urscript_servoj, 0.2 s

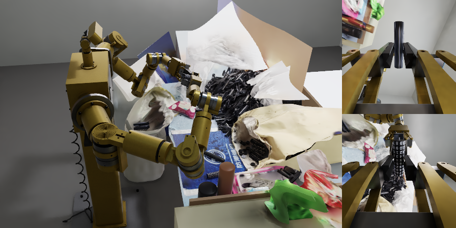R joints 1 41 26 -101 111 47 -88, 415 -30 389, 16 94 -31, 34 25 91, 20. L joints 50 74 -61 -117 -59 39 -105, 412 19 375, 23 -96 18, 34 25 91, 19. Camera 111 -1490 1211, 11 82 -56, 99 -14 0
servoj([0.0139, 0.7105, 0.4452, -1.7584, 1.9423, 0.8140, -1.5355]) # right
rq_move(198) # right
servoj([0.8692, 1.2910, -1.0567, -2.0361, -1.0323, 0.6856, -1.8303]) # left
rq_move(201) # left

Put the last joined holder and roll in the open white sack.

servoj([0.0159, 0.7208, 0.4419, -1.7523, 1.9367, 0.8146, -1.5287]) # right
rq_move(255) # right
servoj([0.8698, 1.2890, -1.0547, -2.0350, -1.0320, 0.6882, -1.8281]) # left
rq_move(255) # left
